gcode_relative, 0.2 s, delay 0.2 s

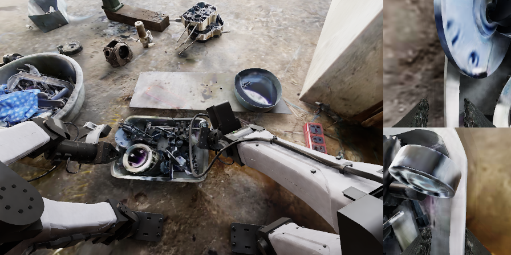R 285 -7 30, 34 38 -86, 5 -92 -39, 29. L 201 310 25, 22 -35 -91, 3 -93 36, 33. Camera 58 -7 557, 46 9 -88, 10 -99 -5

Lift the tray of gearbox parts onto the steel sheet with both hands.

T1 G91 G1 X4.5 Y-0.2 Z7.7 A0.2 B-1.2 C-0.3 S0.0
T2 G91 G1 X3.7 Y3.7 Z4.9 A0.7 B-0.8 C-0.2 S0.0
